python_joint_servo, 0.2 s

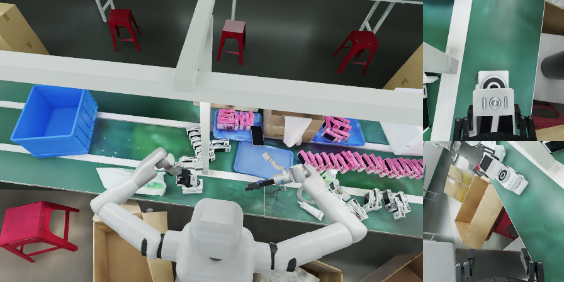R joints 93 66 -112 -93 90 42 60, 349 -153 217, -16 87 -47, 59 -30 -75, 69. L joints -69 64 74 -106 -27 44 -63, 390 169 138, 6 -43 -90, -99 -13 0, 59. Camera -126 20 1350, 55 4 -84, 9 -100 2
right.servo_j([1.625, 1.155, -1.959, -1.629, 1.565, 0.731, 1.040])
right.gripper.move(0.069)
left.servo_j([-1.197, 1.112, 1.288, -1.855, -0.472, 0.762, -1.097])
left.gripper.move(0.059)

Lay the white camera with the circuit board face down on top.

right.gripper.move(0.070)
left.servo_j([-1.189, 1.080, 1.289, -1.855, -0.474, 0.783, -1.075])
left.gripper.move(0.019)
